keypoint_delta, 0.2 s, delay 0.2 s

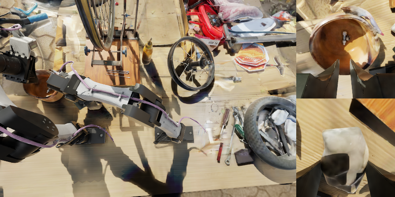R -205 700 175, -16 96 24, 77 -3 64, 70. L -391 561 219, 8 94 32, 97 -1 -24, 18. Camera 712, 12 96 26, 99 -12 0

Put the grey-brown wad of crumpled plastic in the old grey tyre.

R496483502501496510479500494 L500500500496500501504500499
